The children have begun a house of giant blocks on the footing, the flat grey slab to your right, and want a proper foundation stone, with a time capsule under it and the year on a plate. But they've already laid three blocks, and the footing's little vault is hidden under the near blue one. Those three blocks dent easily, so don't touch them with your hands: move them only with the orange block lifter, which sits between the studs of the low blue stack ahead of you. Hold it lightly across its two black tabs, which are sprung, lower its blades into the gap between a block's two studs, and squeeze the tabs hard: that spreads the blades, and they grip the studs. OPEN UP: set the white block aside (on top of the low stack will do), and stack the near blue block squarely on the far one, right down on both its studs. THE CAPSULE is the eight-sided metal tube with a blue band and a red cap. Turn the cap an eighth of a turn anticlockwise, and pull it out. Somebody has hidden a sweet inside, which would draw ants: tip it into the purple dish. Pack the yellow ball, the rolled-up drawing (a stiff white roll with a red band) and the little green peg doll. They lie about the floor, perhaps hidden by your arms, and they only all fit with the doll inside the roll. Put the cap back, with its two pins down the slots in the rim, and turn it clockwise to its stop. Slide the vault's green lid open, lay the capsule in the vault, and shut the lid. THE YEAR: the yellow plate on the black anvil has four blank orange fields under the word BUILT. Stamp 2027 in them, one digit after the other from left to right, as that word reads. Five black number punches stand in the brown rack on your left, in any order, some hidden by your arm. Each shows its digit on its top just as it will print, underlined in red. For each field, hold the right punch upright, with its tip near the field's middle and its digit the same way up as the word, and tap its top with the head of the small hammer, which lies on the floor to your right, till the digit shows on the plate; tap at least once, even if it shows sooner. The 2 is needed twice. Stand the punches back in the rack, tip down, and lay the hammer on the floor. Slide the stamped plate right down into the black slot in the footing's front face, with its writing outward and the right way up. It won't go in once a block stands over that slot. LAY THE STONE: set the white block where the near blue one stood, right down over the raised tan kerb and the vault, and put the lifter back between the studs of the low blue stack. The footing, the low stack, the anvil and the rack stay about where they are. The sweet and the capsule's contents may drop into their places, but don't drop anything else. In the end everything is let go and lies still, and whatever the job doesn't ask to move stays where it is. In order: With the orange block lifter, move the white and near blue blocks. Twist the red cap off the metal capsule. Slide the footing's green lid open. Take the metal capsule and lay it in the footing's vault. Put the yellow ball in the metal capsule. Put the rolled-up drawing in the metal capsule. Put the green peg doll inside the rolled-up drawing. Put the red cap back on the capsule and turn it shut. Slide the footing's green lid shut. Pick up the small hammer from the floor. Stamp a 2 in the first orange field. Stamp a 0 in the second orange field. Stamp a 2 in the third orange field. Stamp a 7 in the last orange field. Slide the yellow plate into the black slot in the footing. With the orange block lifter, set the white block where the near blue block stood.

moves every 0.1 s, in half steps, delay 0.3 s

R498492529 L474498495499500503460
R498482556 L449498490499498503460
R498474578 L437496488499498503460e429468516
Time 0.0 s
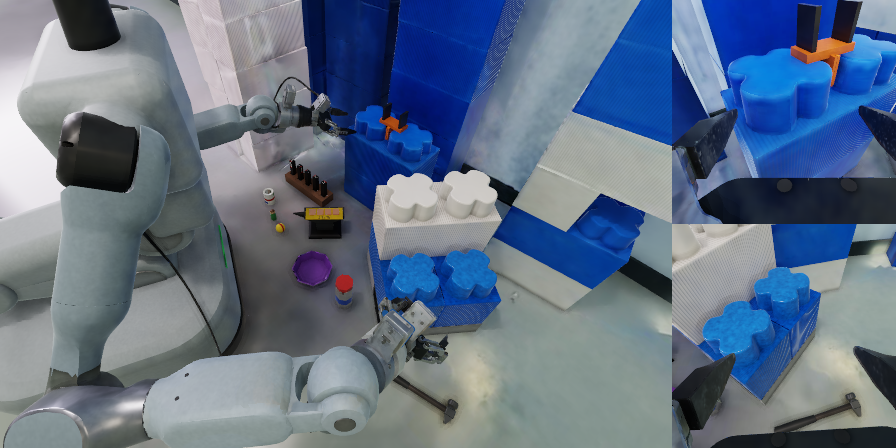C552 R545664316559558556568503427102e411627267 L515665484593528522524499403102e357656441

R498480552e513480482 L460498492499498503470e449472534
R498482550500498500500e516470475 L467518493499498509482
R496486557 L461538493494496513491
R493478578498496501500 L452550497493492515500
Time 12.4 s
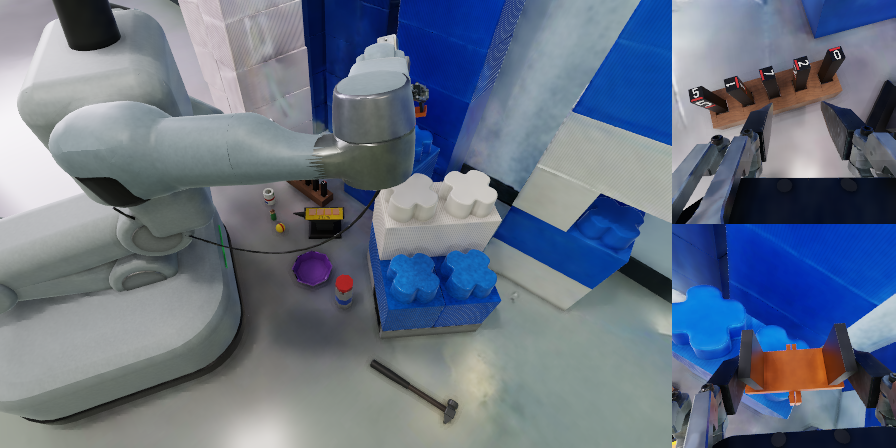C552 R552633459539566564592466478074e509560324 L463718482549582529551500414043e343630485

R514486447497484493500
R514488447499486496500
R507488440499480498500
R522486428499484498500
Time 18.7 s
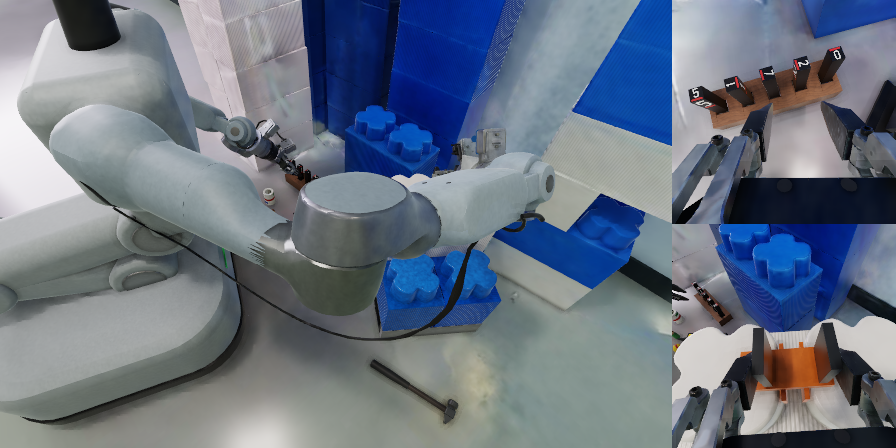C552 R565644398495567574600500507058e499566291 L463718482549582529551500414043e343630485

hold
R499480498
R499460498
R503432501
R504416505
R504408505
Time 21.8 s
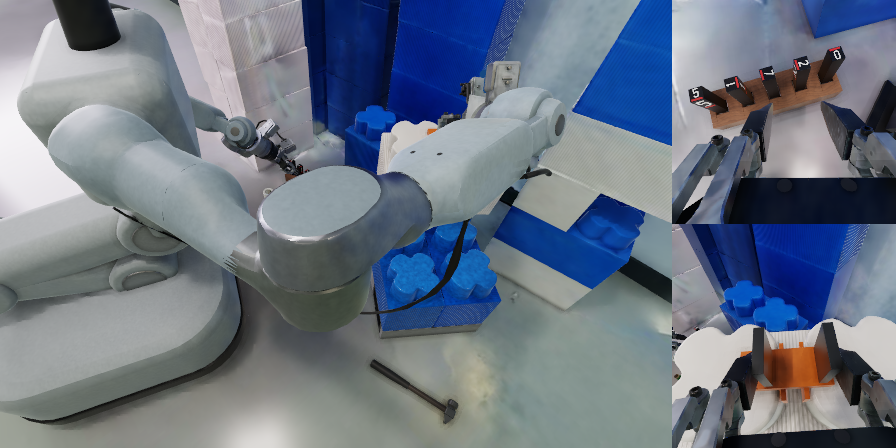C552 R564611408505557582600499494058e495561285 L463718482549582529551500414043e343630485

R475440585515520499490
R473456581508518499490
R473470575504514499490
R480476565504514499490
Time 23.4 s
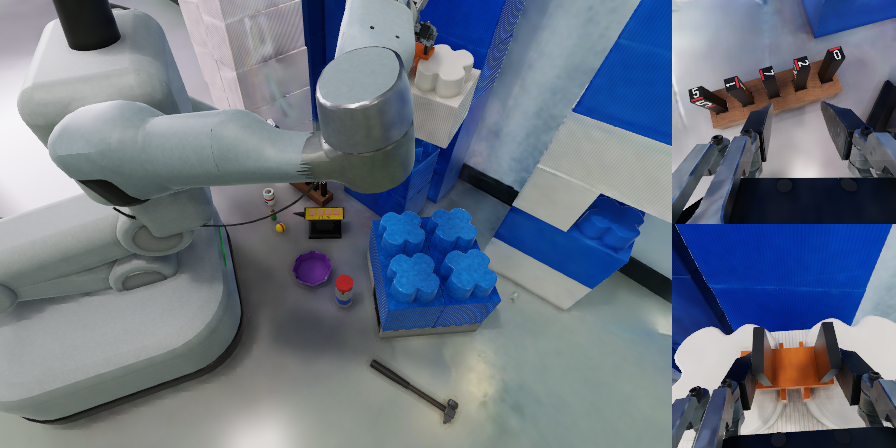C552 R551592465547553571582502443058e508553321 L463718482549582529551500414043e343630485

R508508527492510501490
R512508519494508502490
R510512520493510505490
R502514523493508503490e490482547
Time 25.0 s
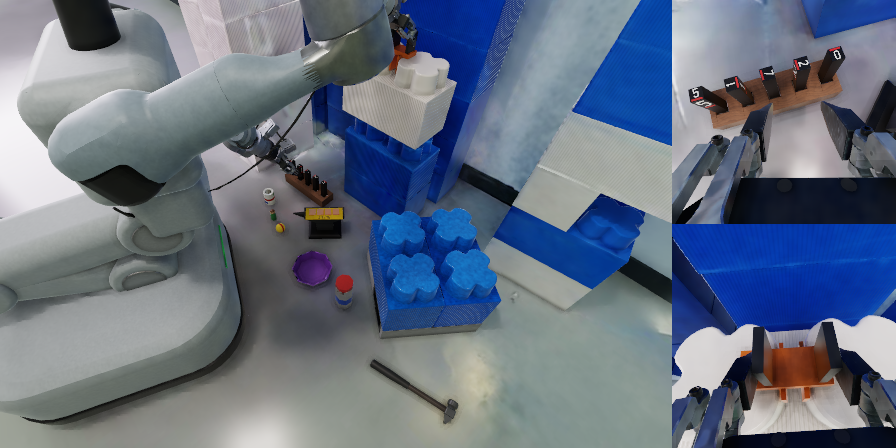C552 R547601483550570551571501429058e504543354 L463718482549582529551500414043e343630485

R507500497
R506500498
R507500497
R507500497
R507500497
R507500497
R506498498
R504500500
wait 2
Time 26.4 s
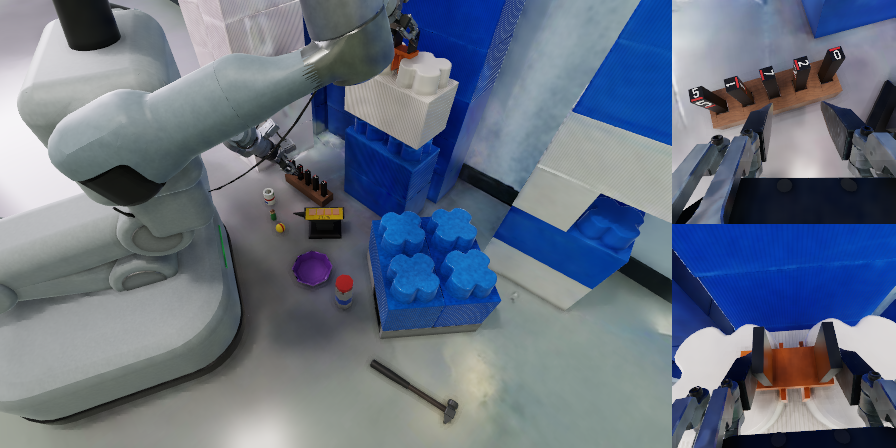C552 R548601483551569551570501429058e504543354 L463718482549582529551500414043e343630485

R499510498
R499520496
R498526494
R500526494
R500526496
R499528498
R497530499
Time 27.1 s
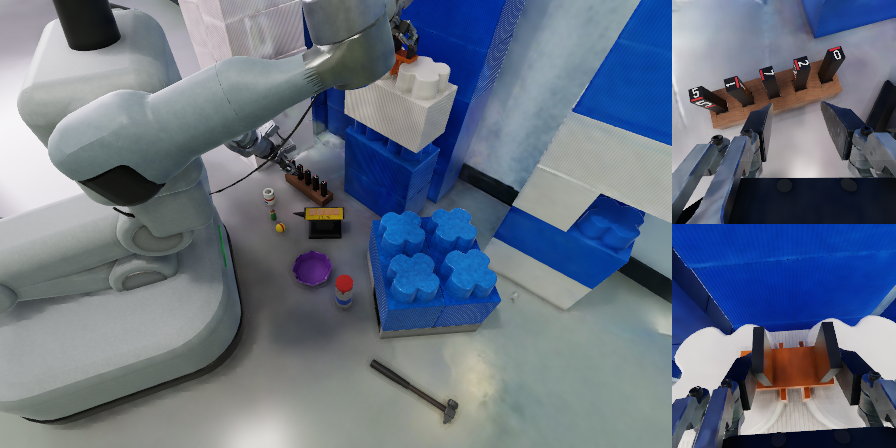C552 R548605482551569551570501429058e504545354 L463718482549582529551500414043e343630485

R497530499
R497536499
R499536498
R499534498
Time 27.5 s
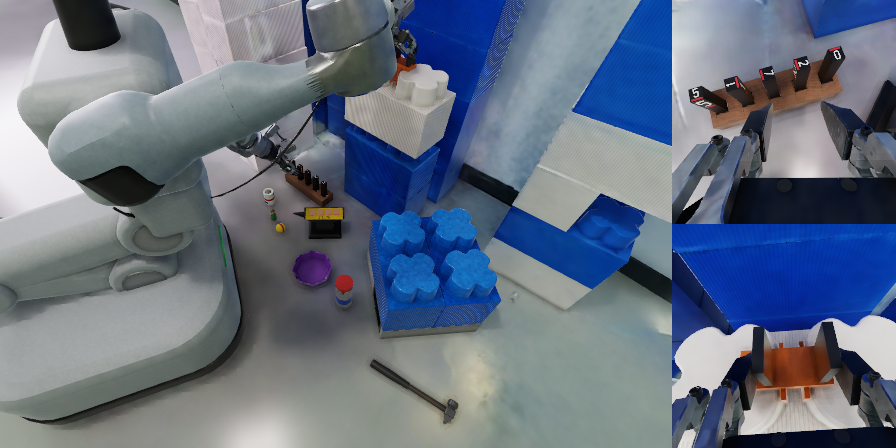C552 R548610482551569551570501429058e505547354 L463718482549582529551500414043e343630485

R499526498
R499520498e505524502
R498518501e507524502
R497516499
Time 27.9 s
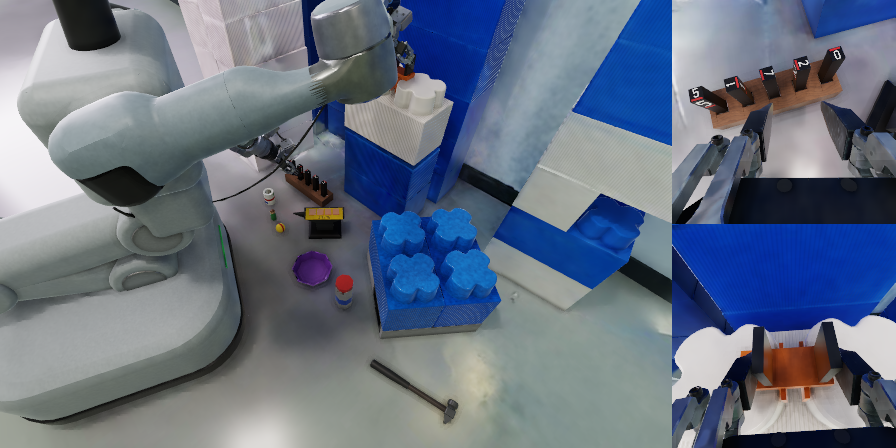C552 R548616482551569551570501429058e506550354 L463718482549582529551500414043e343630485

R498514501
R500512500
R499514498
R497512497
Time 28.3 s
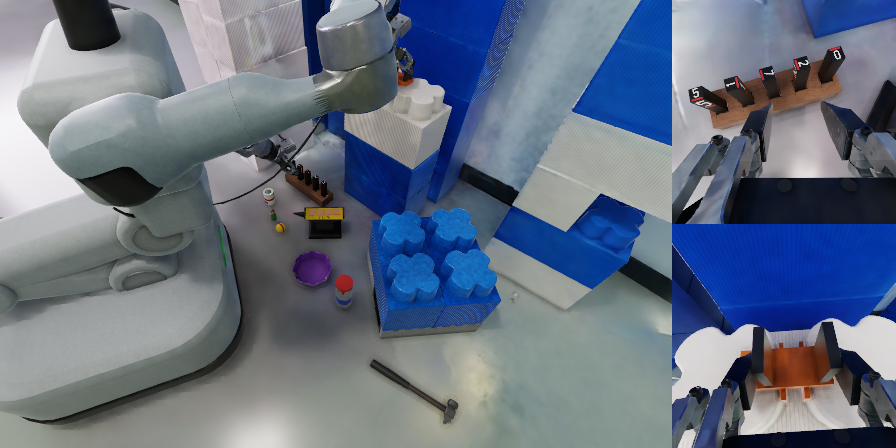C552 R548620482551569551570501429058e507554354 L463718482549582529551500414043e343630485

R497512497
R497512497
R497512497
R497512497
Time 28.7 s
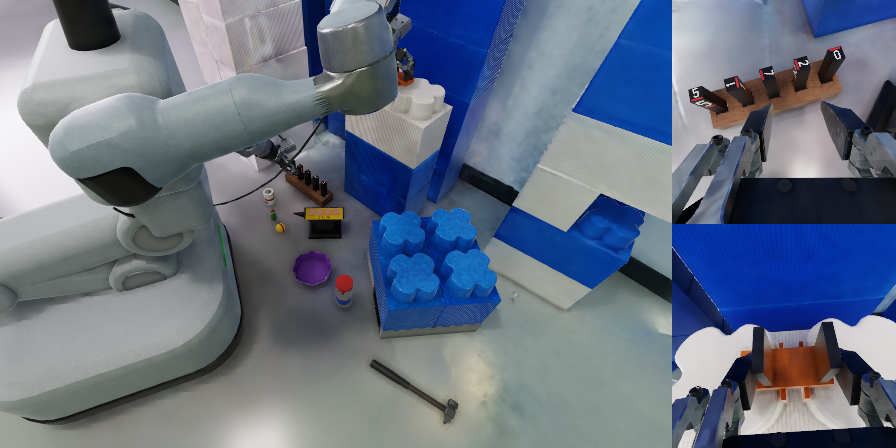C552 R548620483551569552570501429058e507554354 L463718482549582529551500414043e343630485

R497512497
R497512497
R497510497
R497510497
R497510497
R497510497
R497510497
R497510497
R497510497498502501515
R497510497498502501515
R497508499498500501512
R501504497
R501502497
R500502496
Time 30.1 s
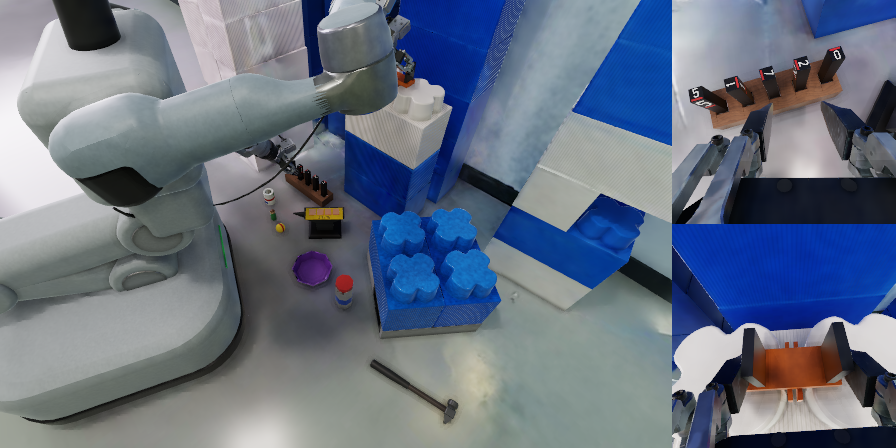C552 R548621483551569551570501428072e507554354 L463718482549582529551500414043e343630485

R500502496
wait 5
R500502500500500500495
R500502500500500500495
R500502500500500500495
R500502500500500500508
hold
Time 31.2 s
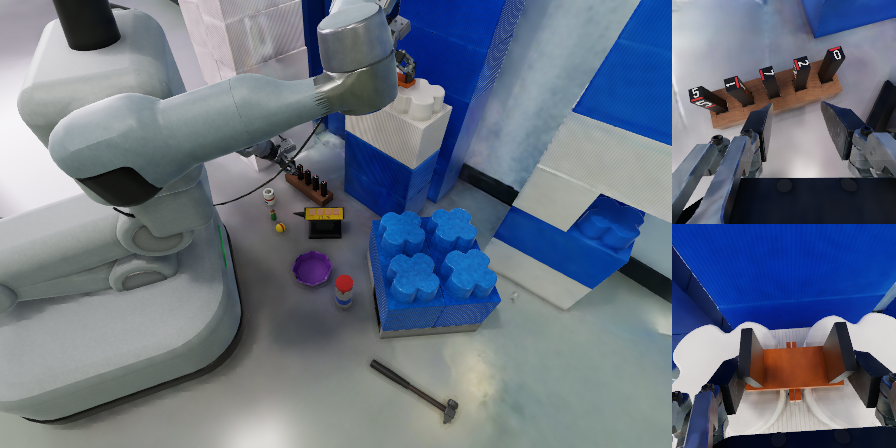C552 R548621482551569551570501429073e507554354 L463718482549582529551500414043e343630485

hold
hold
hold
hold
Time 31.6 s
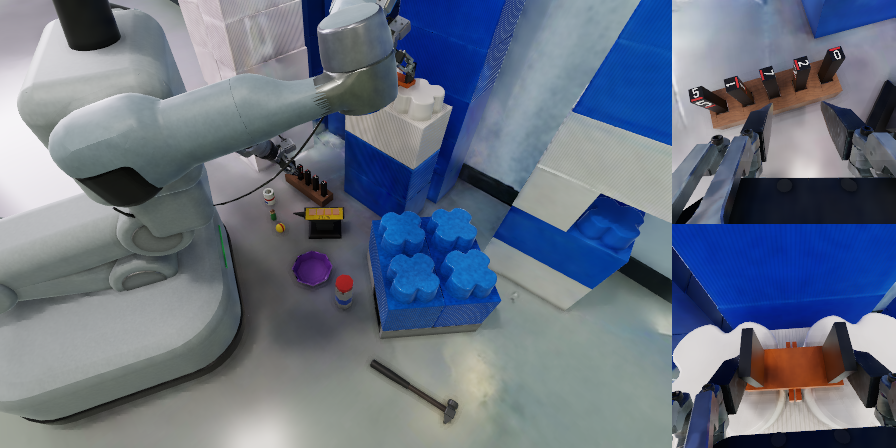C552 R548621482551569551570501429073e507554354 L463718482549582529551500414043e343630485

R500456500
R500410500
R501396476504506499500
R502410448505512496500
R493452432501514497500e506490444
R486468437504512499500e507502446
R483478440504510500500
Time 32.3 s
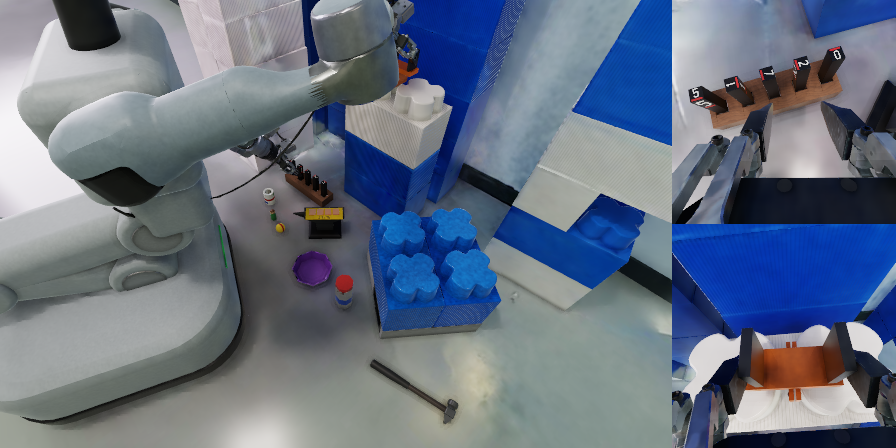C552 R548610477552570548567500426073e506549351 L463718482549582529551500414043e343630485

R491480465504506499500
R491482465504506499500
R491486448504510499500
R495488436501512497500e505512451
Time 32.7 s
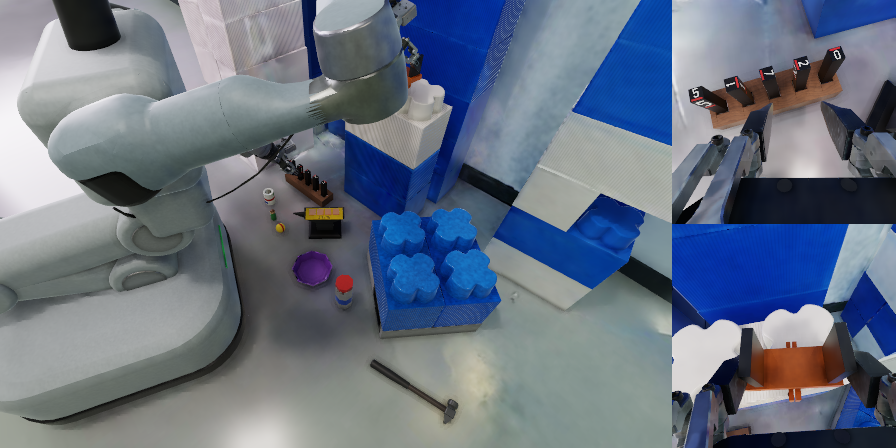C552 R547607463557570543560500420073e507548340 L463718482549582529551500414043e343630485

R490496440501510497500e504516454
R489506442504510499500
R491508442504510499500
R492512441502510499500
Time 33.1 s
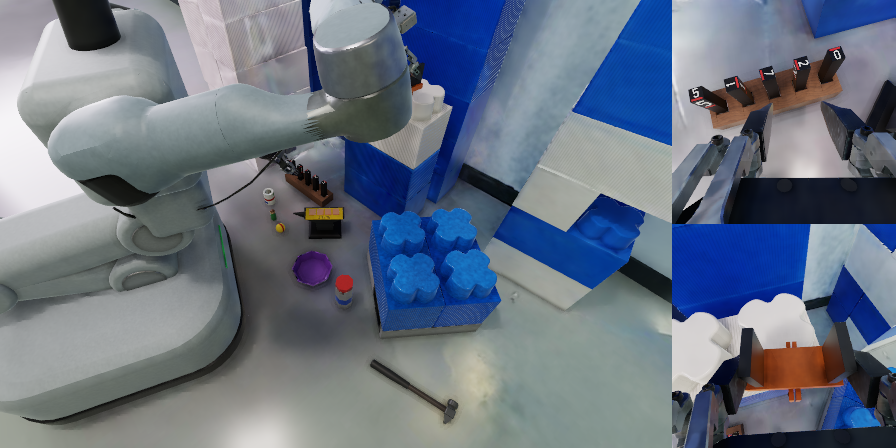C552 R546607451560570538554499416073e508549332 L463718482549582529551500414043e343630485

R492516441501512497500
R492518439503512497500
R491524442502510499500
R493526443502510499500e489494461
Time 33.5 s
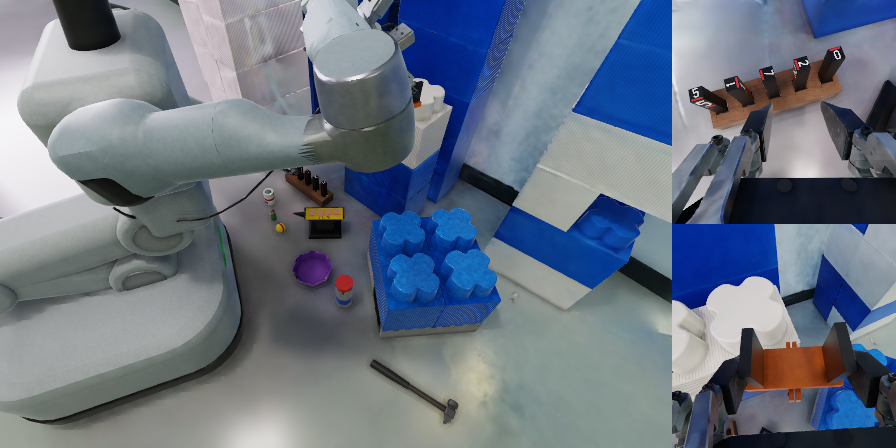C552 R545611437564570533546499411073e508551323 L463718482549582529551500414043e343630485

R494526445502510499500e488490464
R496508467501506497500
R499510468503506497500
R500520460503508497500
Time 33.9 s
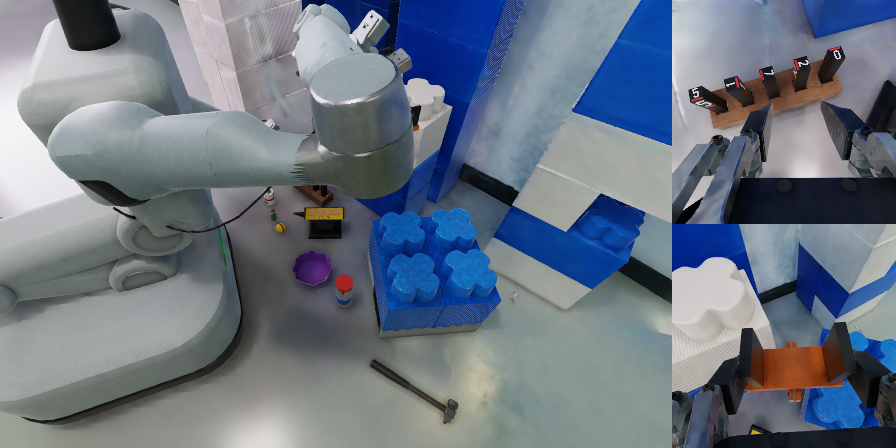C552 R543619424566570527538500408073e506553315 L463718482549582529551500414043e343630485

R496536444502510499500e489494470
R493536449502510499500e488490475
R496532450501510497500
R498536449501508497500
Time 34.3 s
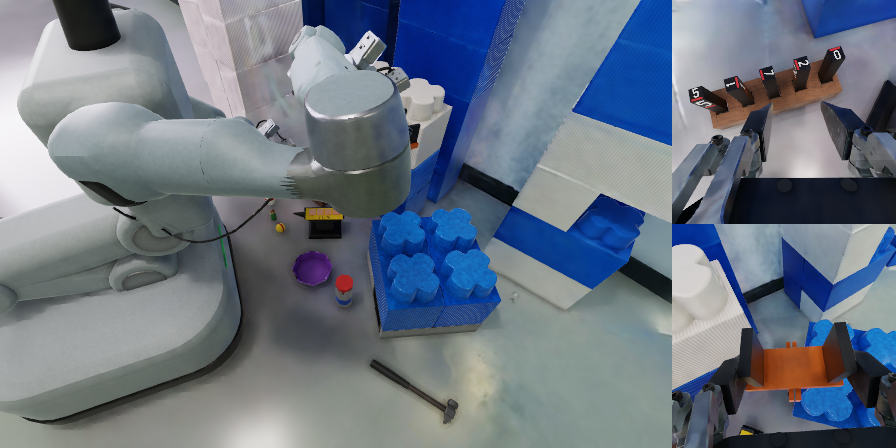C552 R543625415568570523533500406073e505554309 L463718482549582529551500414043e343630485

R496542450501508497500
R495546453502510499500e494504483
R494546455502508499500e495502487
R501520476
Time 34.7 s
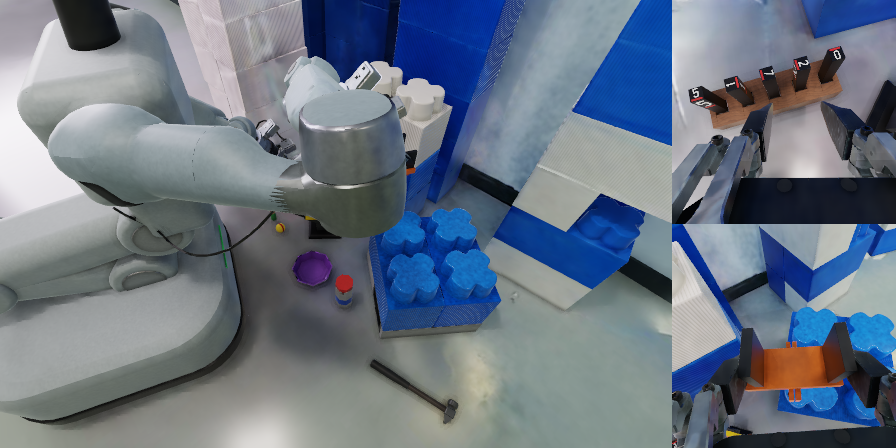C552 R542634403570569518526499403073e504555304 L463718482549582529551500414043e343630485

R500524477502504499500
R502534471503506497500
R497550458502510499500e500512494
R498530477e501496502
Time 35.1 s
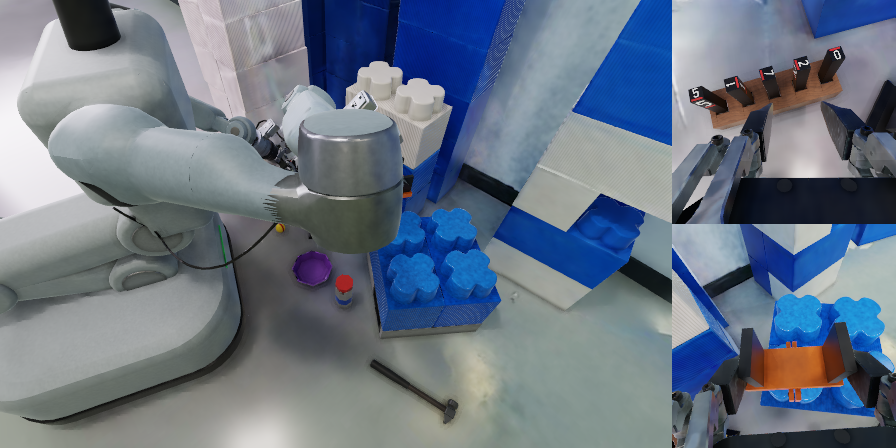C552 R541643394571569514521499402073e503556301 L463718482549582529551500414043e343630485

R501526480501504497500
R503534473501506497500
R498548462500506500500
R501528476
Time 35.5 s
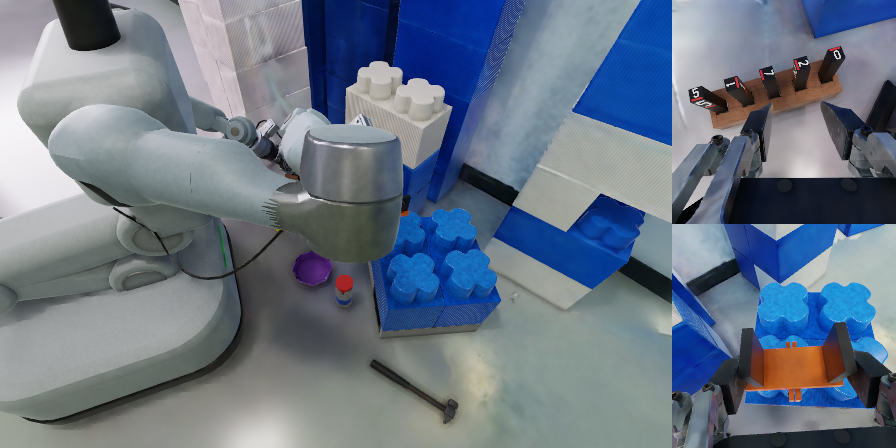C552 R540652387571569511516499401073e503559300 L463718482549582529551500414043e343630485

R502520484504504499500
R504518488503504497500
R502520484501504497500e501506502
R506514489
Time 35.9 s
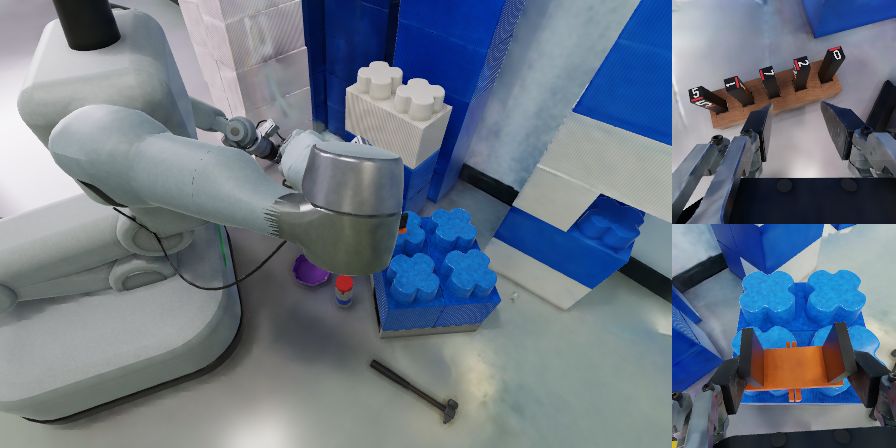C552 R539660380572569508512499401073e503562298 L463718482549582529551500414043e343630485

R507508495504502499500
R506504498
R507502497501502497500
R508500499
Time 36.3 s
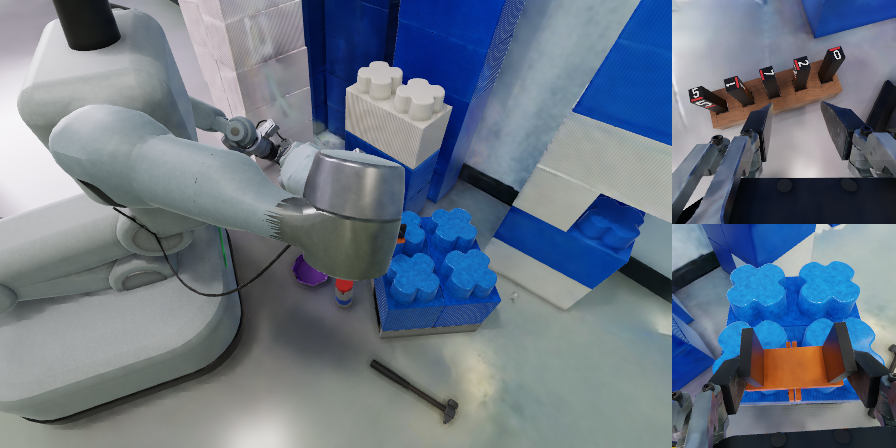C552 R539665376572569506510499400073e503564298 L463718482549582529551500414043e343630485

R508502499503502497500
R506502500
R507498502
R509492507
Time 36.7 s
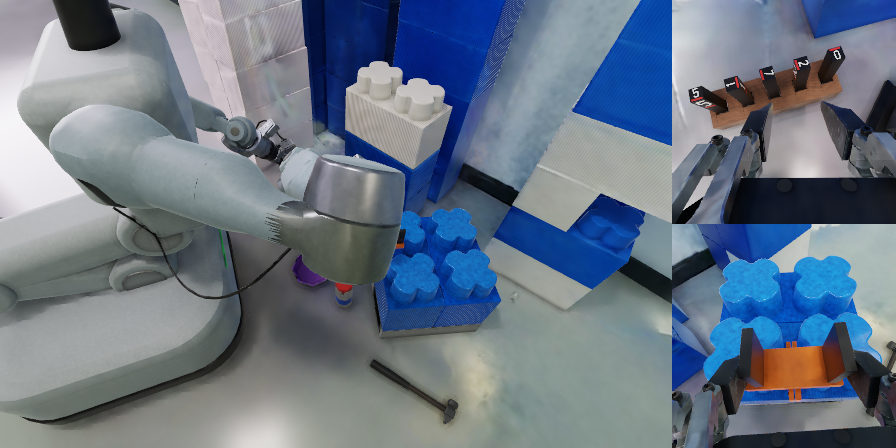C552 R539667374572569505508498400073e503565298 L463718482549582529551500414043e343630485

R510490509
R508488510
R508488510
R508490510
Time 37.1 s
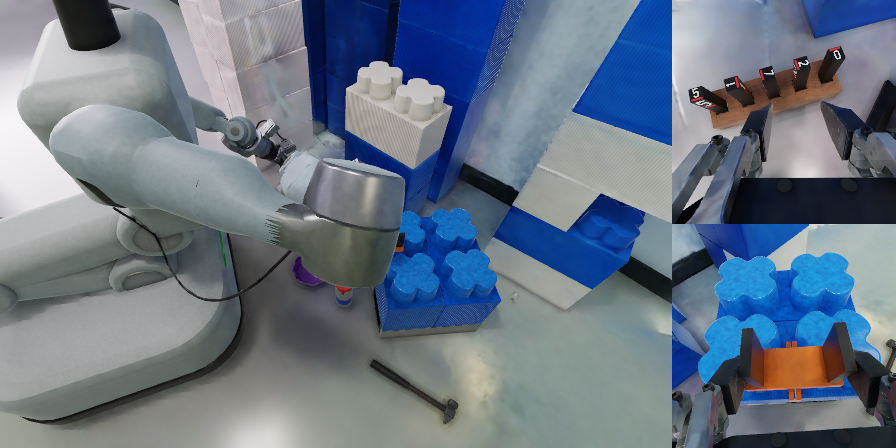C552 R538669373572569505508499400073e503566297 L463718482549582529551500414043e343630485

R508490510
R508488510
R508488510
R508488510
R508488510
R508488510
R507490508
R505494507
R503498503
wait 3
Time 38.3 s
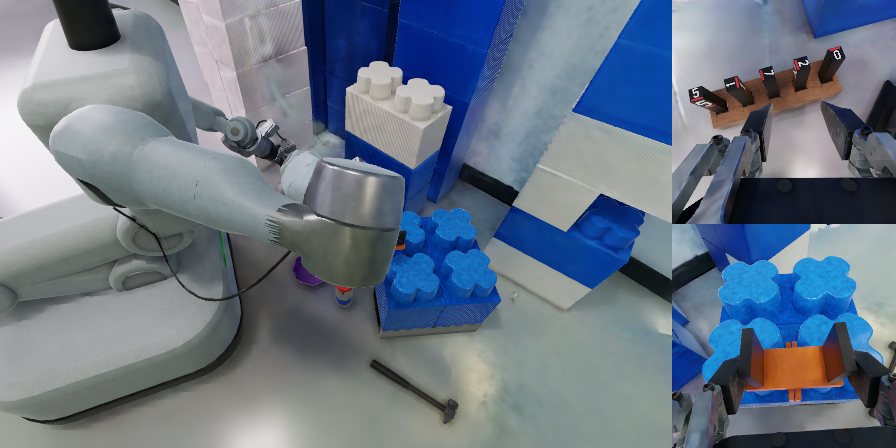C552 R539668374573569505508500400073e503566297 L463718482549582529551500414043e343630485

R524516501
R542534503501502502500
R533528498
R528524500
R524528501e501528497
R525530497e500532496
R516522498
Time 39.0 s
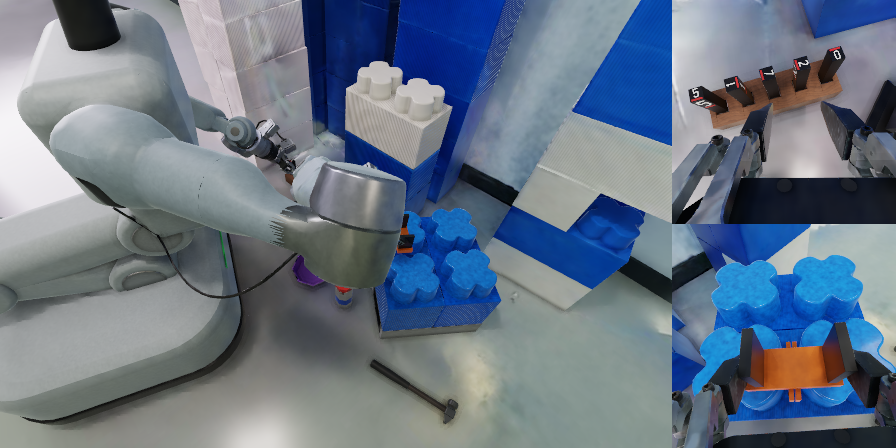C552 R545672375572569505507500400073e503568298 L463718482549582529551500414043e343630485

R511518500
R507518502
R504518500
R504516500
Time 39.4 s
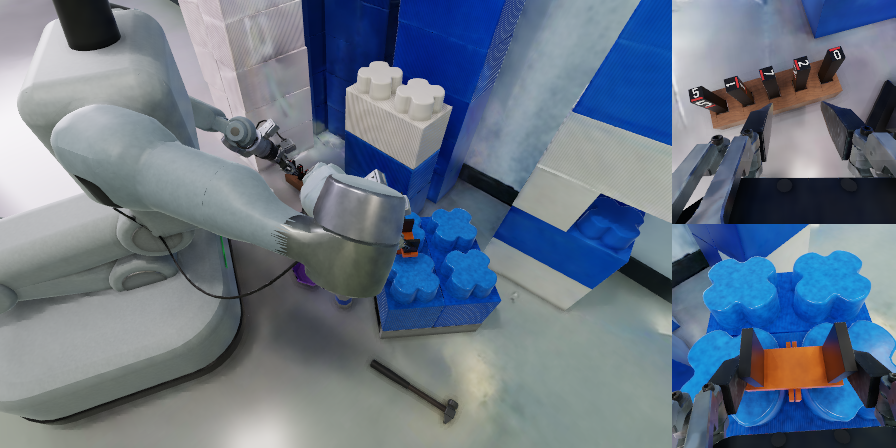C552 R549677375572569505507500400073e503572298 L463718482549582529551500414043e343630485

R504514500e498522494
R504514500e497524493
R503516497
R503510497
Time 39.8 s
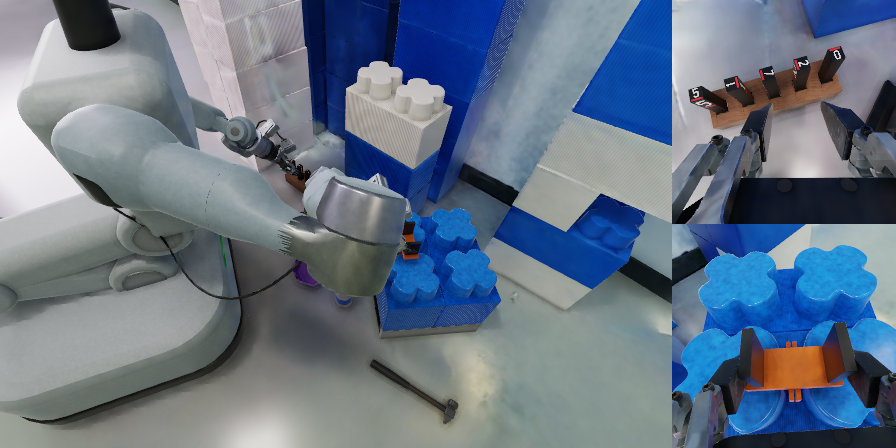C552 R550680375572569505507500400073e504574299 L463718482549582529551500414043e343630485

hold
hold
hold
hold
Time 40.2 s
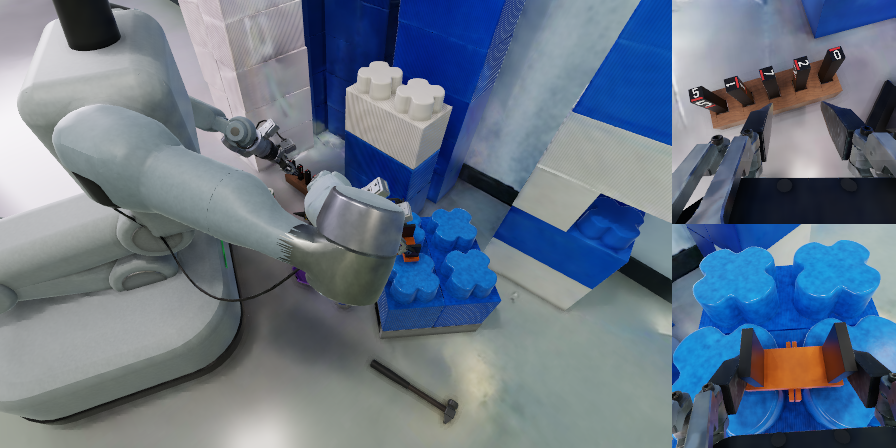C552 R551683375572569505507500400073e503577298 L463718482549582529551500414043e343630485

R501500502500500500490
hold
R498500501500500500460
R498500501500500500460
R498500501500500500460
R497500499500500500460
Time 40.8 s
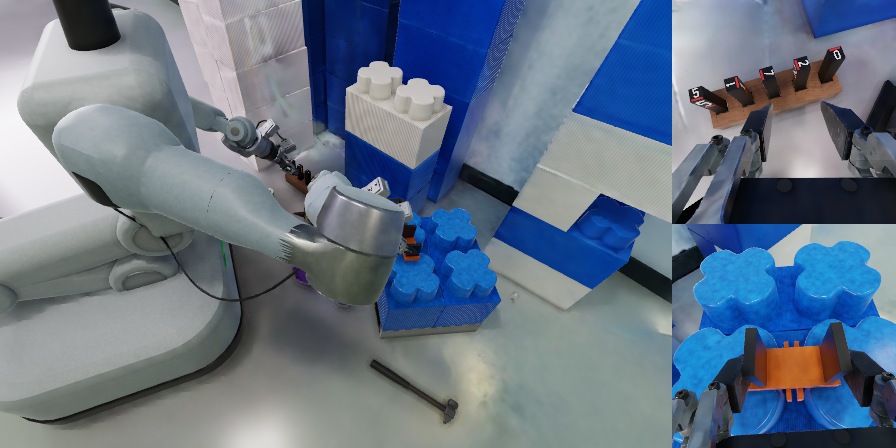C552 R551683375572569505507500400064e503577298 L463718482549582529551500414043e343630485

R497500499500500500460
R499500498498500501460
R500500500
hold
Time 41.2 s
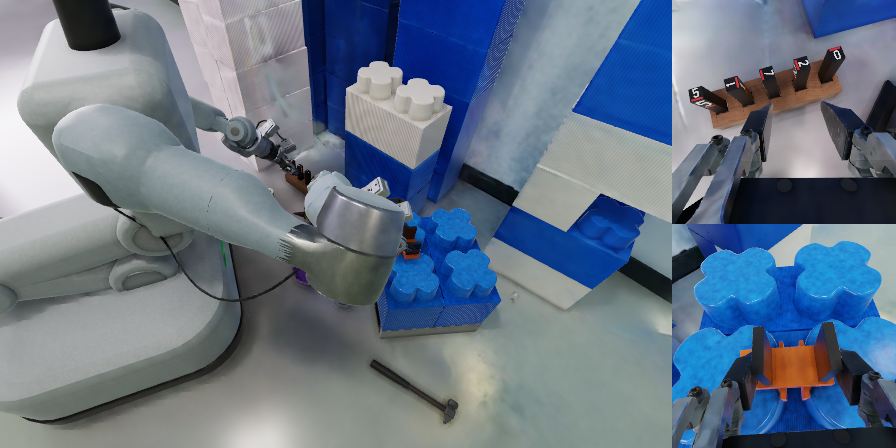C552 R551683375572569505507500400058e503577298 L463718482549582529551500414043e343630485

hold
hold
R499476498
R499452498
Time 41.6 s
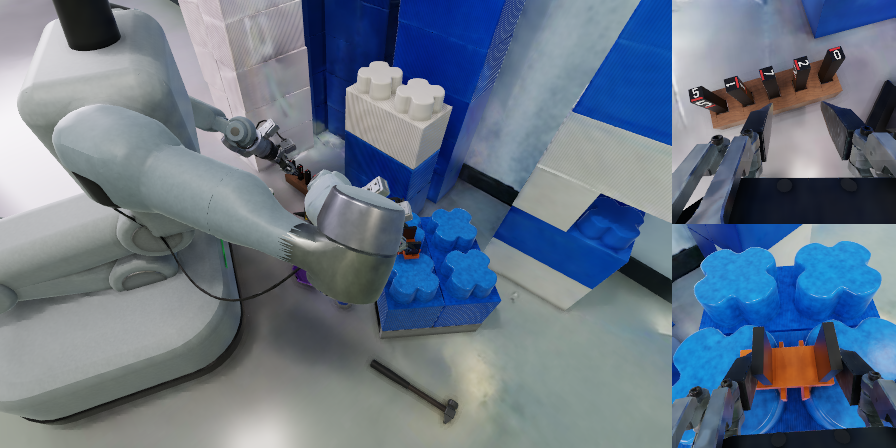C552 R551683375572569505507500400058e504577298 L463718482549582529551500414043e343630485

R501424502
R500410506
R500404506e478472459
R500404506e476476460
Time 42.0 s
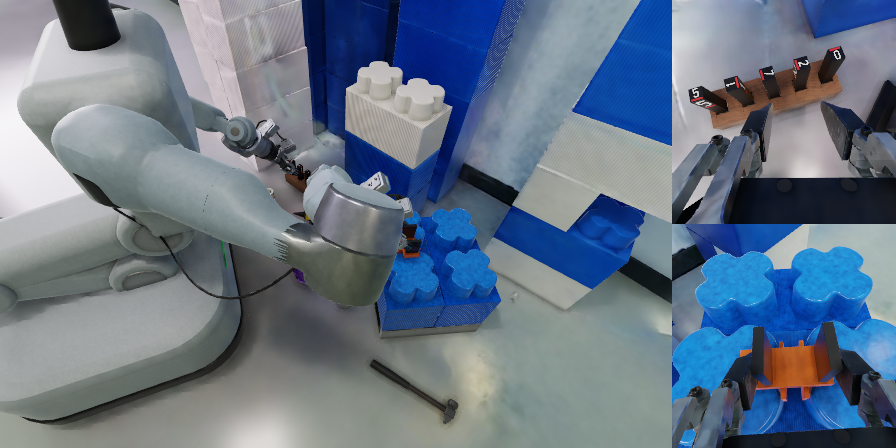C552 R550677374571570504507498400058e502574296 L463718482549582529551500414043e343630485

R500406506
R499404509
R500402506
R501404504
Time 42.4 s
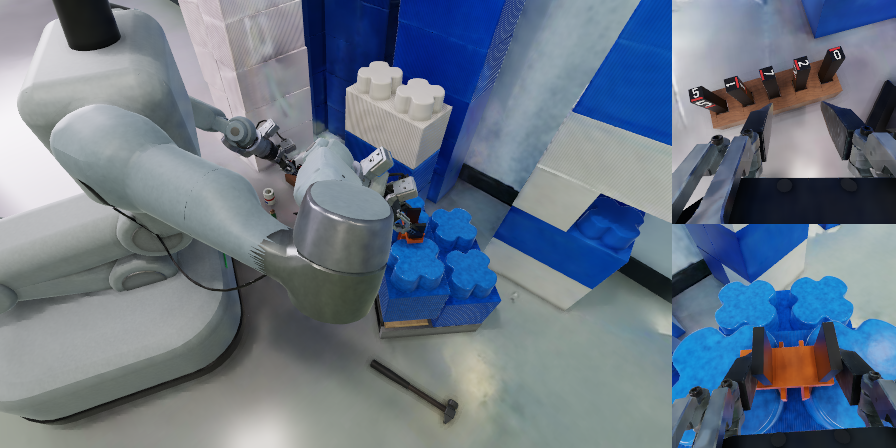C552 R550661374571570504507498400058e499568290 L463718482549582529551500414043e343630485

R502404506
R502404506
R502402506
R501402504
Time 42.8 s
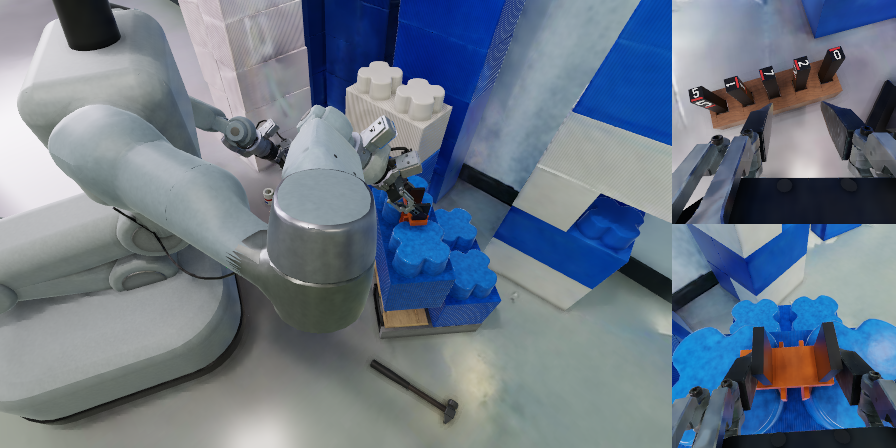C552 R549643374571570504507498400058e495562286 L463718482549582529551500414043e343630485

R503436503
R505472502
R502496499
hold
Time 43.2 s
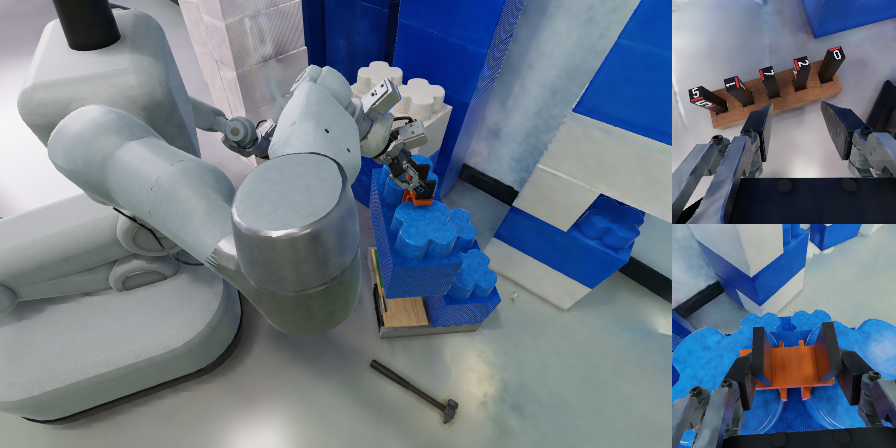C552 R548627375571570504507499400058e492556283 L463718482549582529551500414043e343630485

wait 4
R531498503
R560498505
R567498502
R567500502501502502490
R572502504
